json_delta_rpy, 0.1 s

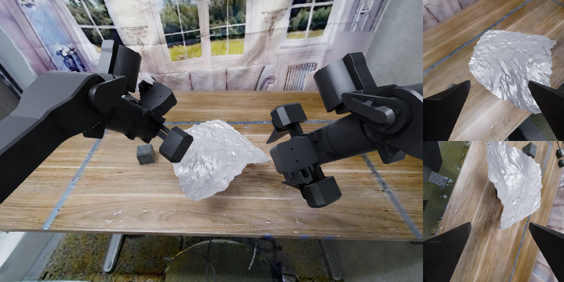R 370 -113 238, 37 36 -85, 81 31 49, 85. L 443 131 244, 51 -35 -79, -63 -77 -6, 86. Camera 111 25 572, 69 2 -73, 1 -100 -1

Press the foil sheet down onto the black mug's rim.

{"done": true}
